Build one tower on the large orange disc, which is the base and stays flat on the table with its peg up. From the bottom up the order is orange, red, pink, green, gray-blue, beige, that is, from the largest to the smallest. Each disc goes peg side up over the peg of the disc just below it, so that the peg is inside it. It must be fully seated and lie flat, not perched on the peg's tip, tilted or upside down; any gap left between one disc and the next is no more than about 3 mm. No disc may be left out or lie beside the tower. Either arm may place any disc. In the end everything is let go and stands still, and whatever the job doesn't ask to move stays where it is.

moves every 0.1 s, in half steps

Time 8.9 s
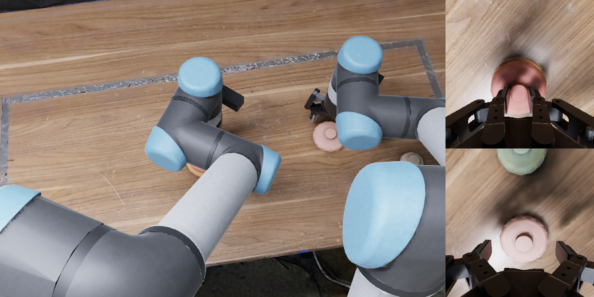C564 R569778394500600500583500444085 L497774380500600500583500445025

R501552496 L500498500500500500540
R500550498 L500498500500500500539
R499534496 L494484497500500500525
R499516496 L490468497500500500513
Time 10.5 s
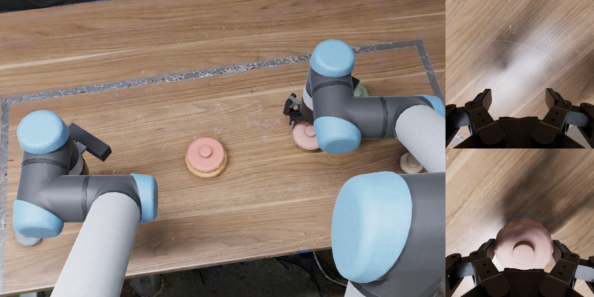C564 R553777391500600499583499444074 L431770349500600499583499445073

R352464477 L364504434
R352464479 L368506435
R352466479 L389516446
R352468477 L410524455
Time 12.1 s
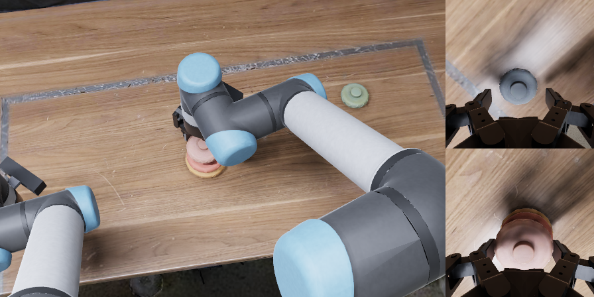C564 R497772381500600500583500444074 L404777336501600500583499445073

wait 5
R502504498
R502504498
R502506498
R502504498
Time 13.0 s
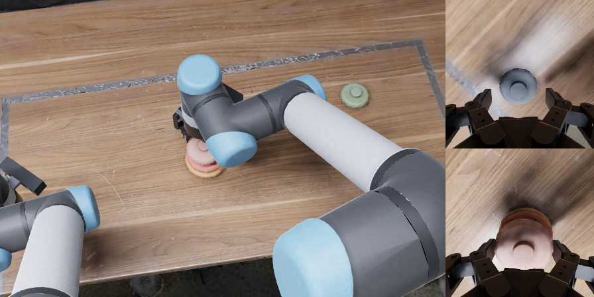C564 R497773380500600500583500444074 L404777336501600500583499445073

R504506499
R504504499
R504502501
R502502500
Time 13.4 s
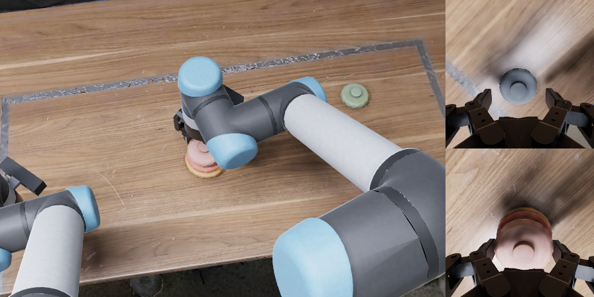C564 R497774380500600500583499444074 L404777336501600500583499445073

R502504500
R502506500
R502506500
R502506502
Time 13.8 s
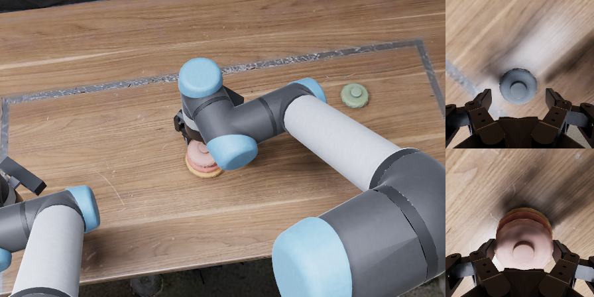C564 R497775380500600500583500444074 L404777336501600500583499445073

R502506502
R502506500
R502506500
R502506500
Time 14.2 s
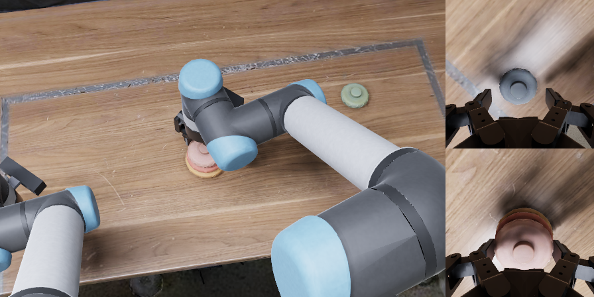C564 R497776380500600500583500444074 L404777336501600500583499445073

R502506502
R502506502
R502504500
R500500500
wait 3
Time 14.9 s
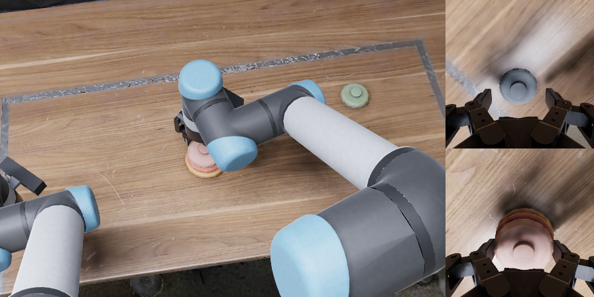C564 R497777380500600500583500444074 L404777336501600500583499445073

R500500500500500500514
R500500500500500500509
R500498500500500500509
hold
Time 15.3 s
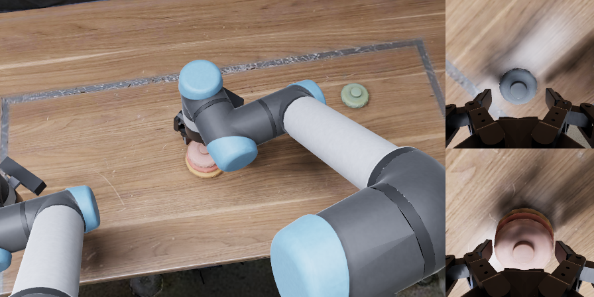C564 R497777380500600500583500444083 L404777336501600500583499445073

R502480500
R504462503
R528448514
R551448527
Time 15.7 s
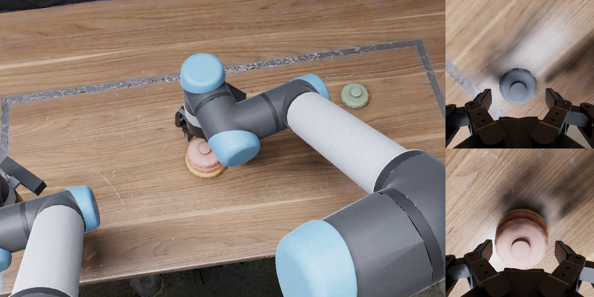C564 R500771381501600499583499444083 L404777336501600500583499445073

R594466548
R619486559
R640500568
R640500568
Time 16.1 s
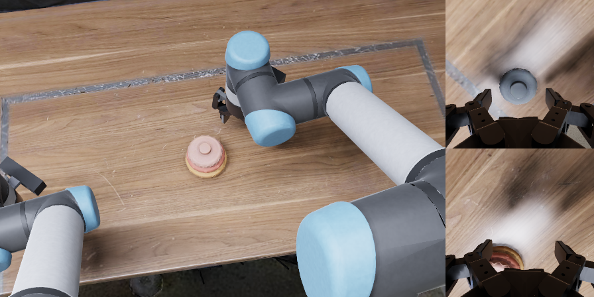C564 R521770391501600499583499444083 L404777336501600500583499445073

R640500568
R640500568
R642500569
R642502569
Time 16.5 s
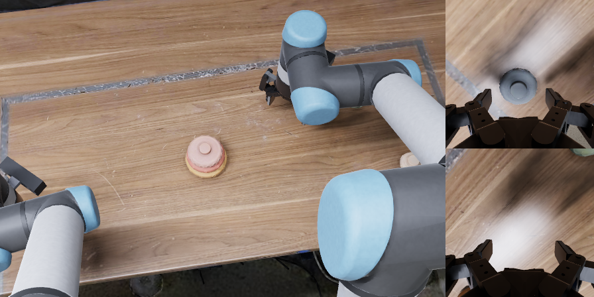C564 R547770403500600499583499444083 L404777336501600500583499445073

R642502569
R642504569
R638504568500500500495
R634506568500500500495
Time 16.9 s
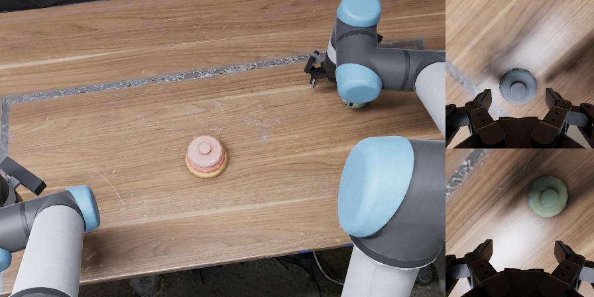C564 R572771415500600500583499444080 L404777336501600500583499445073

R611516554
R591528543
R549534523
R524534514
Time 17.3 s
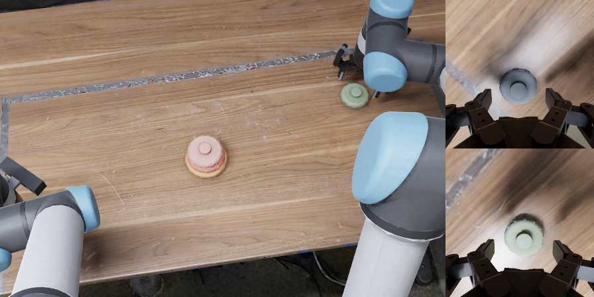C564 R586776422500600499583499444078 L404777336501600500583499445073

R505520505
R504510503
hold
hold
R500514498
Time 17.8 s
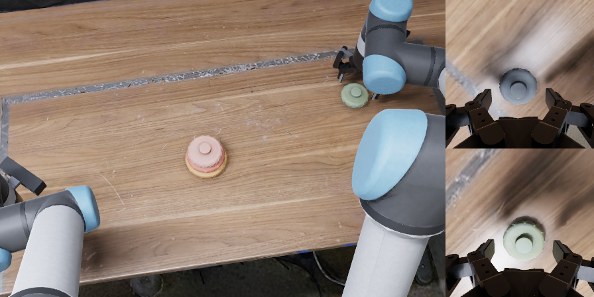C564 R586778423500600500583500444078 L404777336501600500583499445073

R497528493
R497540493
R499540496
R500524500
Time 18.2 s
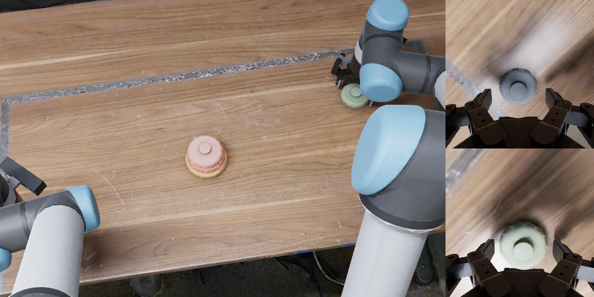C564 R586784422500600500583500444078 L404777336501600500583499445073

R498508500
hold
hold
R500498500500500500491
R500498500500500500491
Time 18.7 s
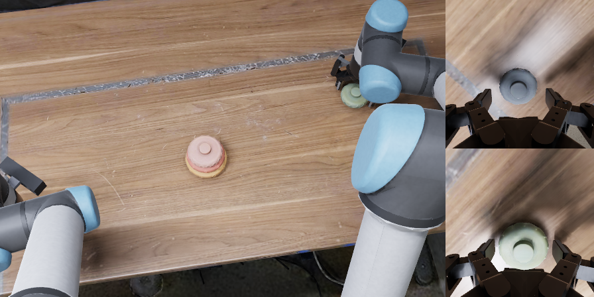C564 R586785422500600500583499444077 L404777336501600500583499445073

R500496500500500500460
R500496500500500500460
R492478497500500500460
R486462496502500500460
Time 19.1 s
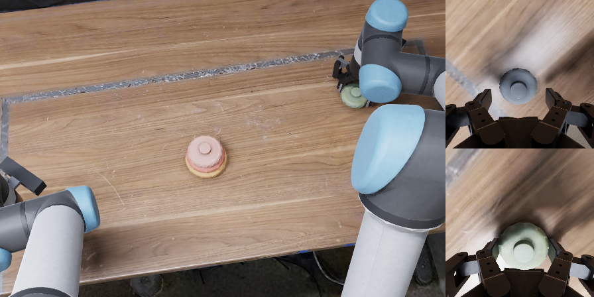C564 R585783421500600499583499444063 L404777336501600500583499445073

R445448476502500500460
R409448461502500500460
R369454441
R357460437
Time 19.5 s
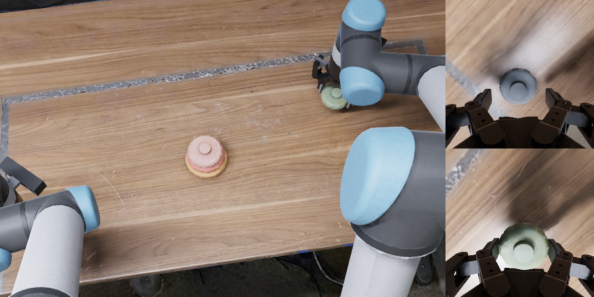C564 R569775414500600500583500444063 L404777336501600500583499445073

R350466430
R350466430
R352468430
R352468432
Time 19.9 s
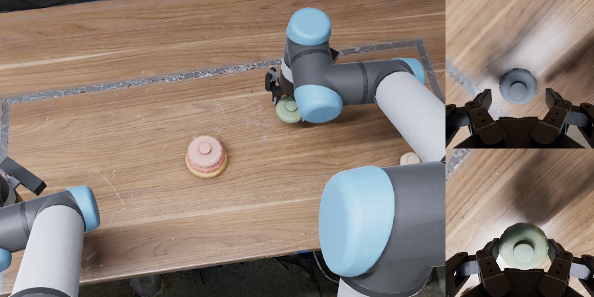C564 R542769402500600500583500444063 L404777336501600500583499445073

R352468430
R350468430
R354468433
R356468435
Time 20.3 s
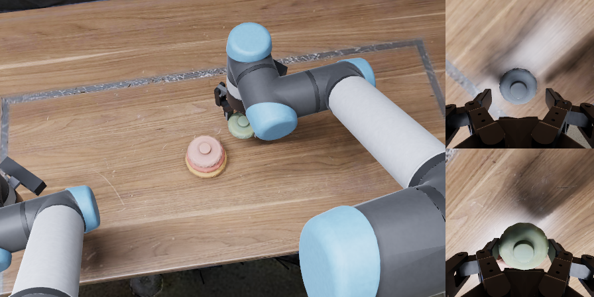C564 R515764390500600500583500444063 L404777336501600500583499445073

R377478444
R392486452
R434506470
R460516482
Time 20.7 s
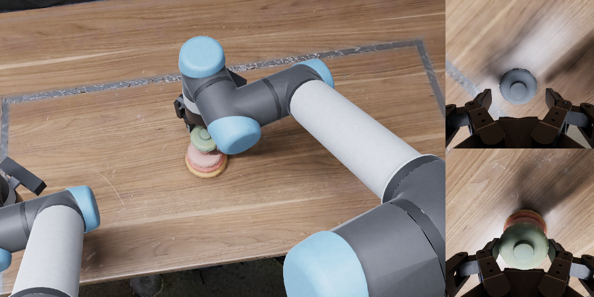C564 R498763382500600500583500444063 L404777336501600500583499445073

R489524492
R495524491
R503522492
R503520492
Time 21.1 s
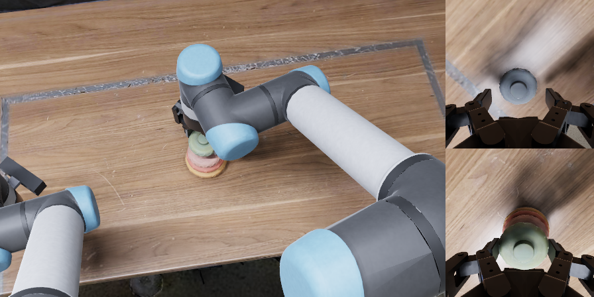C564 R497766381500600500583500444063 L404777336501600500583499445073

R503512496
R501508496
R500504498
R500506498
R500504500
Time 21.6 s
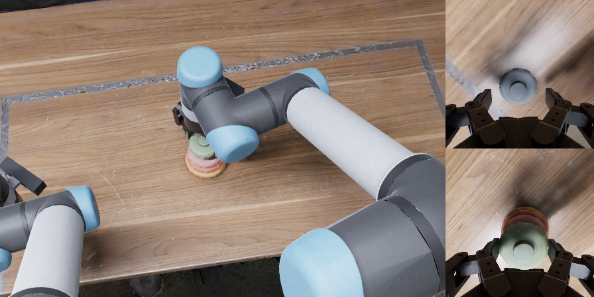C564 R497767380500600500583500444063 L404777336501600500583499445073

R500504500
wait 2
R500504498
R500504498
R500506498
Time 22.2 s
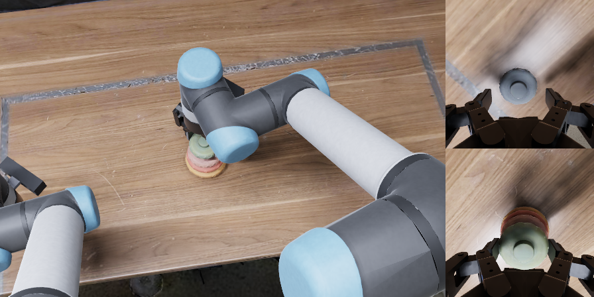C564 R497768380500600500583500444063 L404777336501600500583499445073

R500506498
R500508498
R502506498
R502506498
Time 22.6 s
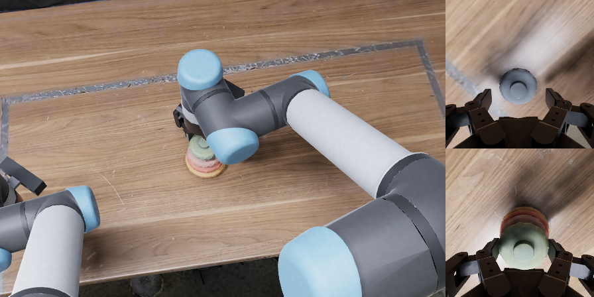C564 R497769380500600500583500444063 L404777336501600500583499445073

R500506498
R500506500
R500506500
R500506500
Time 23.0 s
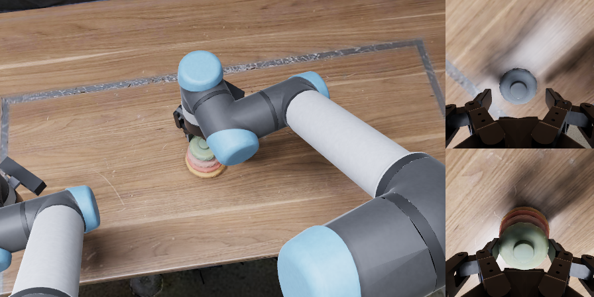C564 R497769380500600500583500444063 L404777336501600500583499445073

R500506500
R500506500
R502506498
R502508498
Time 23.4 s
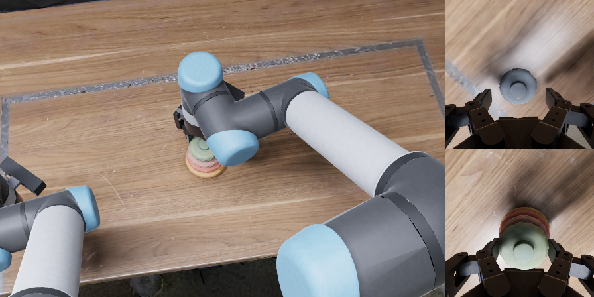C564 R497770380500600500583500444063 L404777336501600500583499445073

R500508498
R500506500
R500506500
R502506500
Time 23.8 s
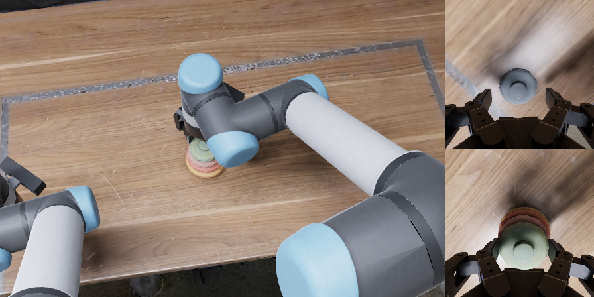C564 R497771380500600500583500444063 L404777336501600500583499445073

R500506500
R500500500
hold
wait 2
R500500500500500500514 L500518500
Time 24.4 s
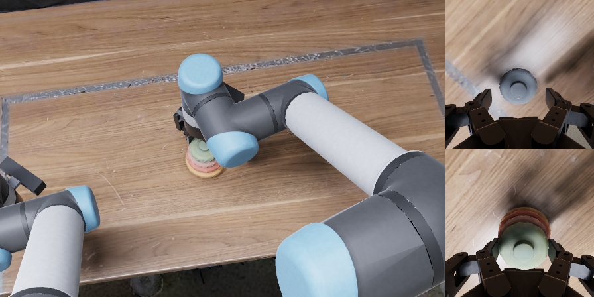C564 R497771380500600500583500444063 L404777336500600500583499445073

R500500500500500500513 L500534502
R500498500500500500513 L500546500
R500498500500500500507 L502542500
R500478500 L502526498
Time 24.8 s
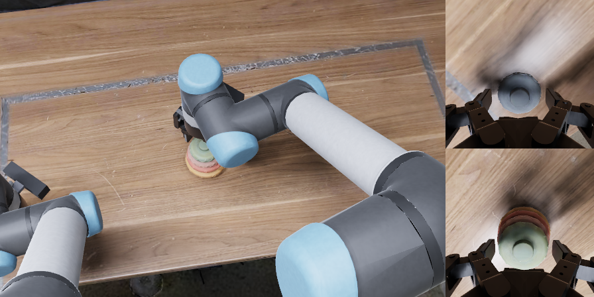C564 R497771380500600500583500444076 L404783337500600500583500445073

R502458500 L502512498
R522434501 L501502496
R542426500
R589450501 L500502498500500500491
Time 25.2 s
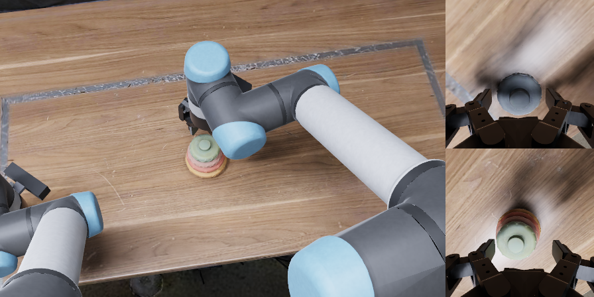C564 R502762380500600500583500444076 L404784336500600500583500445073

R622482497 L502502498500500500491
R654508498 L502502498500500500460
R660510497 L502500498500500500460
R664512497 L506482503500500500460
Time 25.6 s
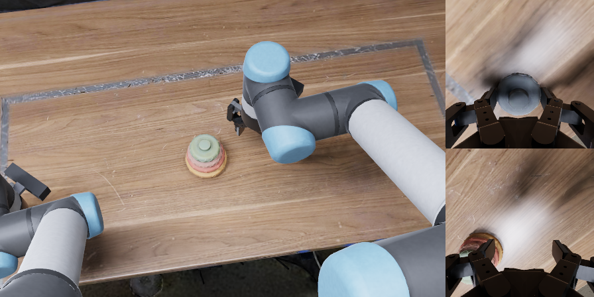C564 R529763379500600500583499444076 L404784336500600500583500445058

R664510495 L511466506500500500460
R664510497500500500495 L549452525500500500460
R664512495500500500495 L581450542500500500460
R662512497502500500492 L617452561
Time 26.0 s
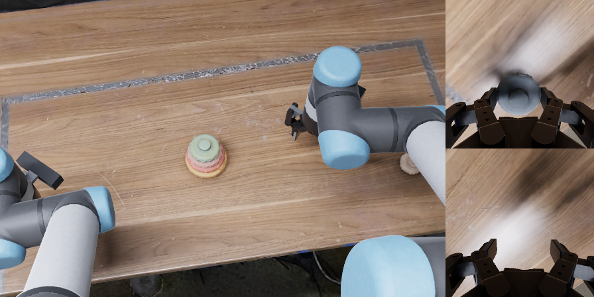C564 R559765378500600499583499444071 L414777340501600499583499445058

R664512495 L628456569
R662512497502500500494 L637460574
R664514495 L637460574
R662514497 L637462572
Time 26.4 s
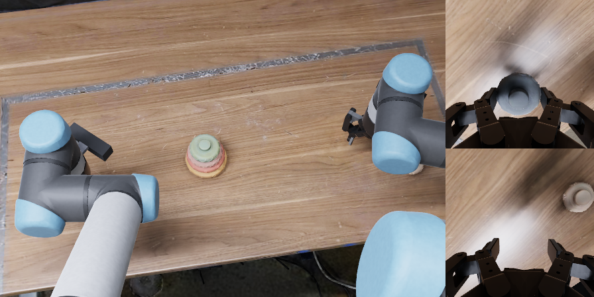C564 R588768378500600500583500444065 L438770353500600499583499445058

R660512497 L639462572
R634522497 L639462572
R608532495 L639464574
R559540496 L639464572
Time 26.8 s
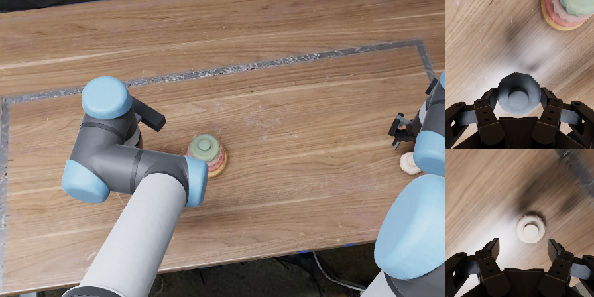C564 R611773377500600500583500444065 L463764365500600500583499445058

R529538498 L639466572
R504526499 L637468570
R502512498 L633472570
L615482559
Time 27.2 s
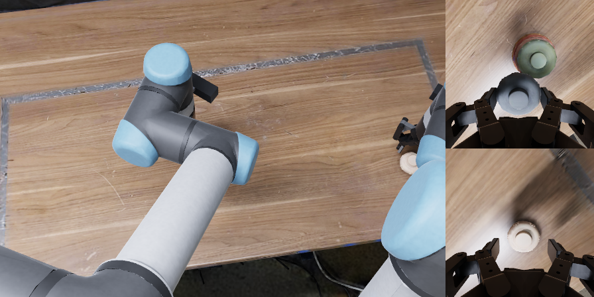C564 R613777377500600500583500444065 L485759376500600500583500445058

L596490548
L560508531
L536516519
L510522503
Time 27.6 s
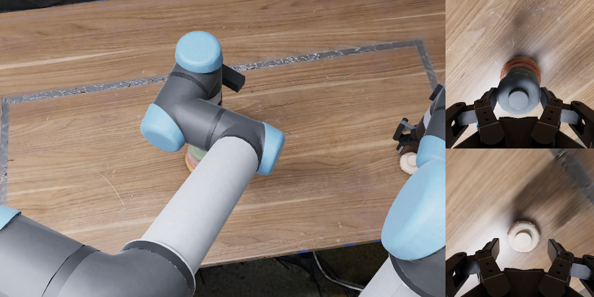C564 R613777377500600500583500444065 L497759382500600500583500445058

L505520497
L499518492
L499516492
L499510496
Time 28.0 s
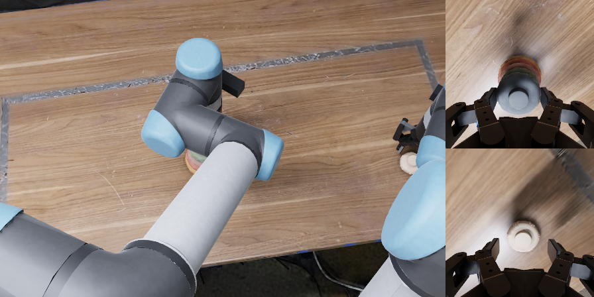C564 R613777377500600500583500444065 L497762381500600500583500445058

L500506498
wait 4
L502504500
L502504498
L500506498
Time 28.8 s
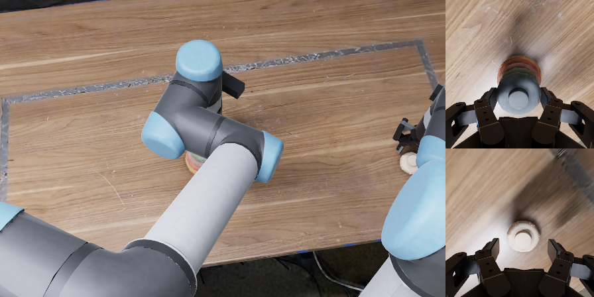C564 R613777377500600500583500444065 L497763381500600500583500445058

L501506496
L500504498
L500504498
L500504500
L500506500
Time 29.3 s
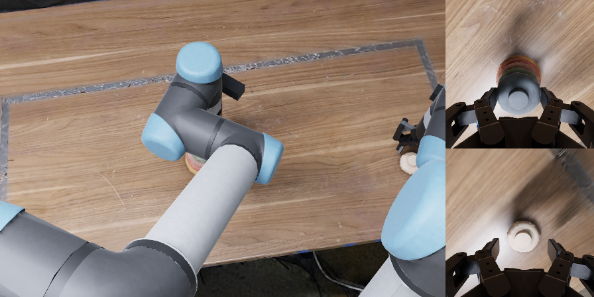C564 R613777377500600500583500444065 L497764381500600500583500445058

L500508500
L498508498
L498508498
L498508498
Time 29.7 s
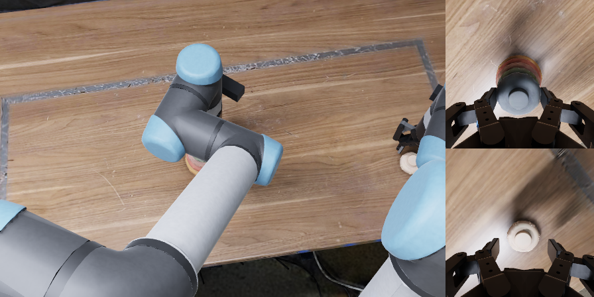C564 R613777377500600500583500444065 L497765380500600500583500445058

L500506500
L500506500
L500506500
L500508500
